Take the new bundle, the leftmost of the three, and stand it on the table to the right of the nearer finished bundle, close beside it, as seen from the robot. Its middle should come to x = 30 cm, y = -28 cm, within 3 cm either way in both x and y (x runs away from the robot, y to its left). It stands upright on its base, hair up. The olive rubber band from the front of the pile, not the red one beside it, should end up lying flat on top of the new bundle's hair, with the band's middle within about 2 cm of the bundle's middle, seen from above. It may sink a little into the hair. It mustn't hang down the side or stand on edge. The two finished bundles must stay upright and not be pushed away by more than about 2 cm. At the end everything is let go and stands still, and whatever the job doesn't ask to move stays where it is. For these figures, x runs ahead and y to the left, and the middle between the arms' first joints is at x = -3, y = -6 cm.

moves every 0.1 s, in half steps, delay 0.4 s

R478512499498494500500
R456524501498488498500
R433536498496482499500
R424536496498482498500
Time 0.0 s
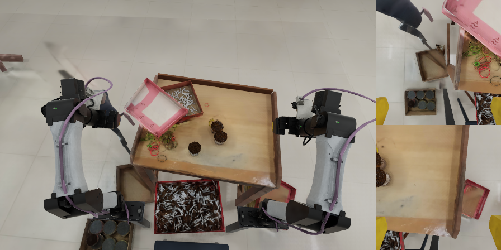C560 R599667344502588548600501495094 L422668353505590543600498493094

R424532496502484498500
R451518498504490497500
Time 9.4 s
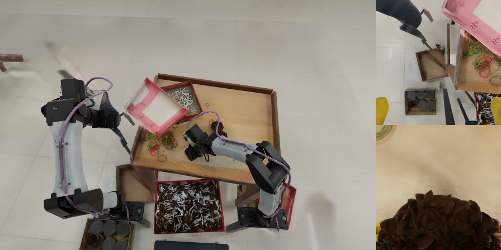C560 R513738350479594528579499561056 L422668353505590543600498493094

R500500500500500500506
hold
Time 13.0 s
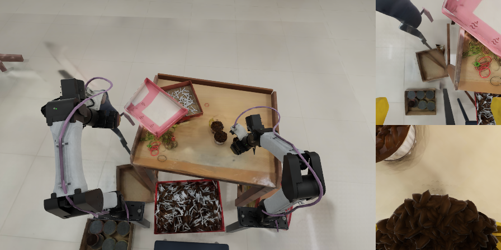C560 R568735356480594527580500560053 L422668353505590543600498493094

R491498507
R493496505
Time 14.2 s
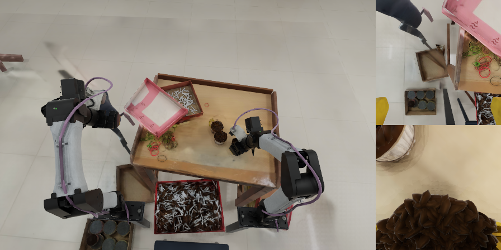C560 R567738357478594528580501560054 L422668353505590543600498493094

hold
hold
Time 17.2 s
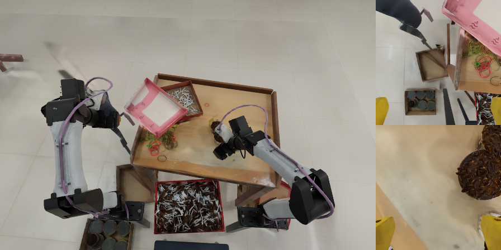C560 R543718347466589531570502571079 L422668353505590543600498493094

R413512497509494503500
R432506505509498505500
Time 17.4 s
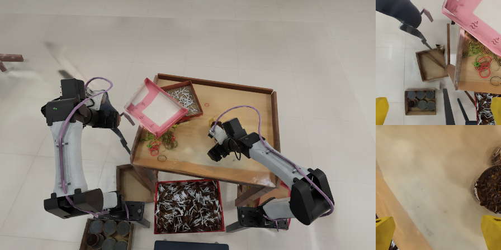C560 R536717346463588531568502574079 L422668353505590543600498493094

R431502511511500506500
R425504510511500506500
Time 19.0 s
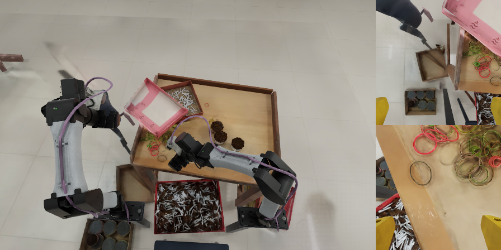C560 R491724339451581531555502584079 L422668353505590543600498493094

R467514507507502503500
R471514507507502503500
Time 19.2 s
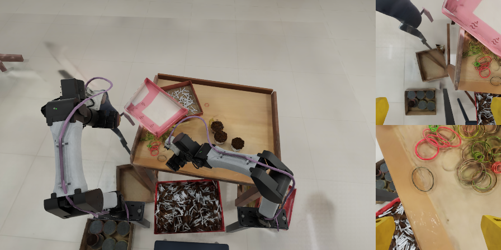C560 R488725339450581531555501584079 L422668353505590543600498493094

R468516503504502501500
R468518501
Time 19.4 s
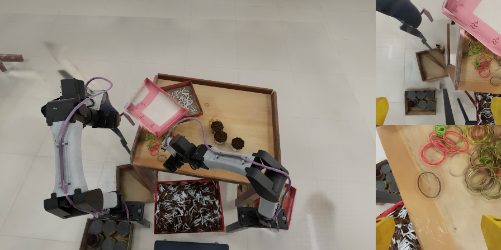C560 R485726338449580531554501584079 L422668353505590543600498493094

R468518501
R472518500506502501500
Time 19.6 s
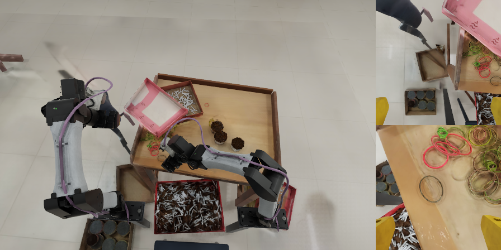C560 R483726339449580532554501584079 L422668353505590543600498493094

R480518503506502501500
R484518502
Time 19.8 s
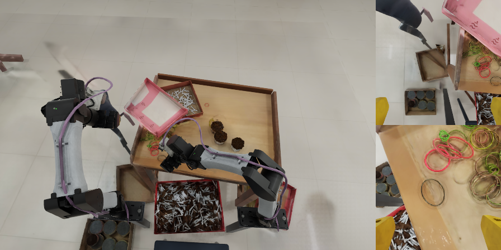C560 R481726339448579532554501584079 L422668353505590543600498493094

R488516504
R490518504
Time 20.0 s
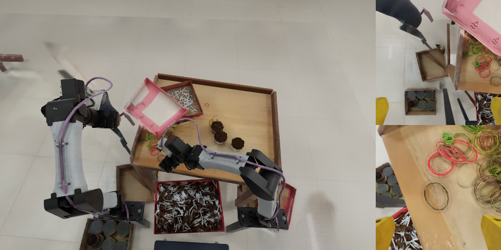C560 R480727338448579531553502585079 L422668353505590543600498493094

R490520504
R490520502
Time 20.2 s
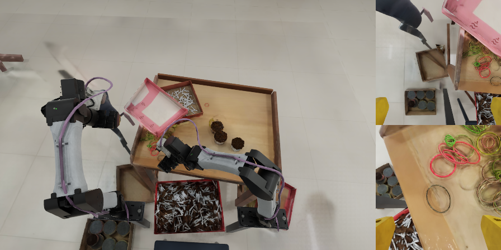C560 R479727338447579532553501585079 L422668353505590543600498493094

R492516501
R496508501
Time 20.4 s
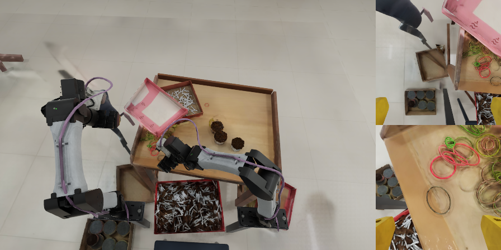C560 R479726338447578532553501585079 L422668353505590543600498493094

hold
hold
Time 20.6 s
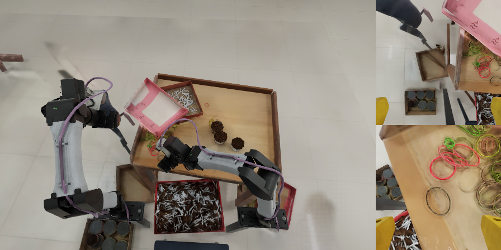C560 R478727339447578533553501585079 L422668353505590543600498493094

hold
hold
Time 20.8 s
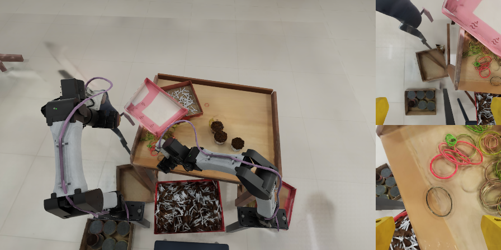C560 R478729338448579533553500584079 L422668353505590543600498493094

R502502498
hold
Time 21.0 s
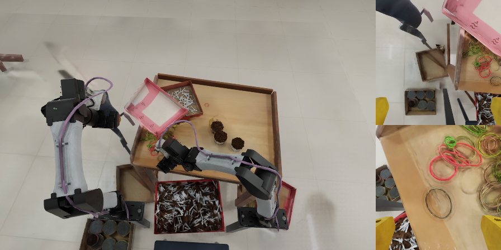C560 R477729339448578534554499584079 L422668353505590543600498493094

hold
hold
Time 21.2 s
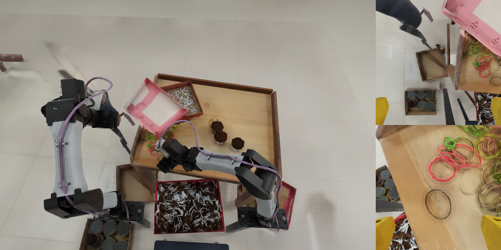C560 R477729339447578534554499584079 L422668353505590543600498493094

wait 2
R493516507498500498495
R484530517498500498495
R482526517498500498492
R481524519500500502492
R481512521503500506492
R477510524503500506492
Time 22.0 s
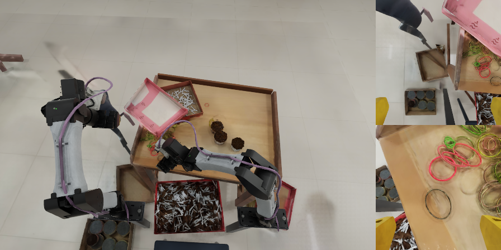C560 R477730339448578534554499584077 L422668353505590543600498493094

R481504521503500506492
R486504516503500506492
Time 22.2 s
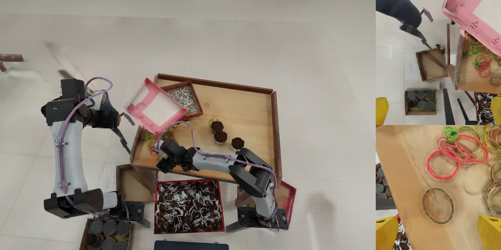C560 R476734339450580533554499584071 L422668353505590543600498493094

R490502514503500506492
R492506511503500506492
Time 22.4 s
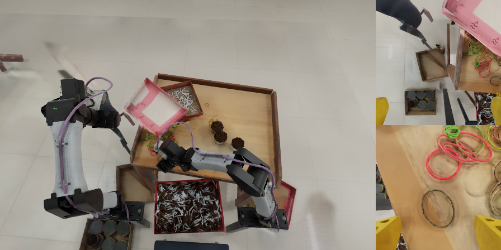C560 R475736340450580533554499584065 L422668353505590543600498493094

R496510511503500504495
R499514508
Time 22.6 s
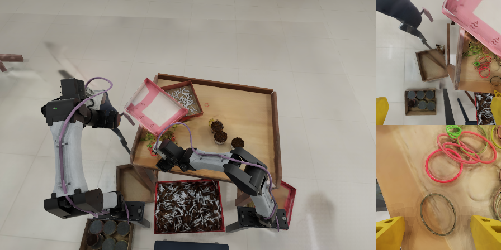C560 R474738341450580533554499584059 L422668353505590543600498493094

R501516508
R503520506
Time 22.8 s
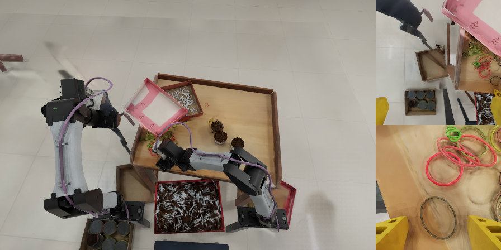C560 R474738341449579534554499584053 L422668353505590543600498493094

R505520505
R507516503
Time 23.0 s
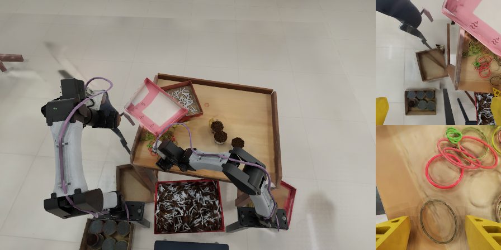C560 R473738341448579534554499584050 L422668353505590543600498493094

R507510505
R509510503
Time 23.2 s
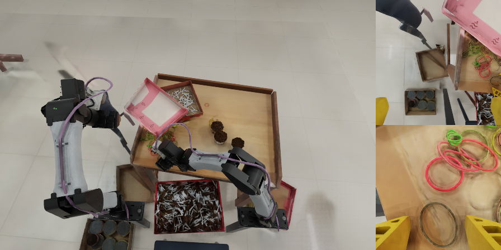C560 R472739342448578534554499584050 L422668353505590543600498493094

R509510503
R509510503
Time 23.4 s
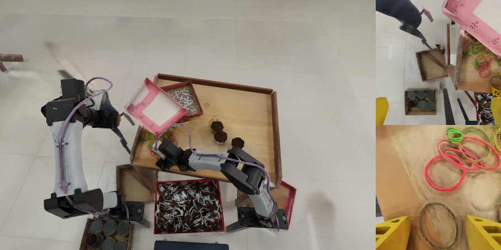C560 R472739342448578534554499584050 L422668353505590543600498493094

R506510501
R508510501
